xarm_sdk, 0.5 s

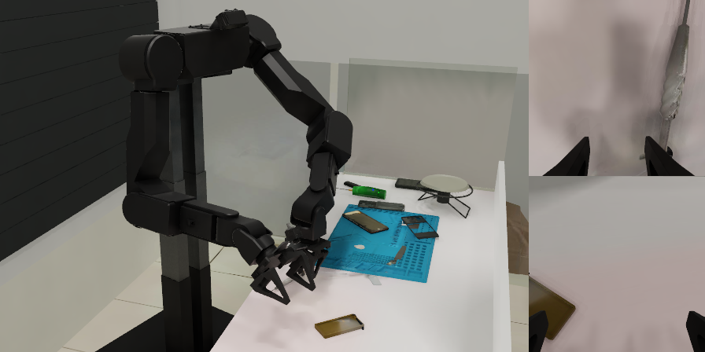R 607 -275 123, 84 -8 -53, 0 -99 15, 99. L 495 -62 39, 0 0 -100, -100 8 0, 39. Base. Camera 1218 -1218 797, -56 75 -34, 80 60 0
right.set_servo_cartesian([607.4, -275.0, 123.2, 163.9, -56.6, 13.8])
right.set_gripper_position(841)
left.set_servo_cartesian([495.2, -62.1, 39.1, -179.7, 0.0, -94.7])
left.set_gripper_position(332)
base.move(0.0, 0.0, 0.0)

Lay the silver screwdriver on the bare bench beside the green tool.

right.set_servo_cartesian([607.4, -275.3, 123.2, 163.9, -56.6, 13.7])
left.set_servo_cartesian([462.4, -81.3, 33.5, -180.0, 0.3, -94.8])
left.set_gripper_position(330)
